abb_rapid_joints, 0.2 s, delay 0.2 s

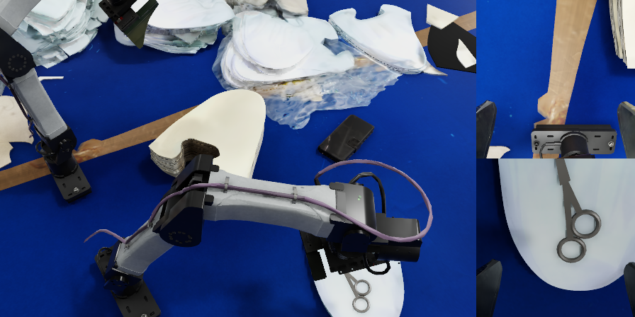R joints -40 123 117 -79 -25 -108, 367 -450 146, 33 27 -90, 89 -40 21, 86. L joints 11 87 110 -88 5 9, 276 234 310, 42 -1 -91, 0 -100 1, 86. Camera 2 -640 928, 34 52 -78, 83 -56 -1
T_ROB_R: MoveAbsJ [-40.4,123.3,117.3,-79.0,-24.9,-107.8], vmax, fine, tool0;
T_ROB_R: g_MoveTo 86.3;
T_ROB_L: MoveAbsJ [10.7,86.9,109.7,-88.1,4.7,9.3], vmax, fine, tool0;
T_ROB_L: g_MoveTo 86.1;

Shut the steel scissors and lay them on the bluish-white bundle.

T_ROB_R: MoveAbsJ [-40.2,121.6,115.7,-80.9,-24.6,-106.1], vmax, fine, tool0;
T_ROB_R: g_MoveTo 87.0;
T_ROB_L: g_MoveTo 86.8;
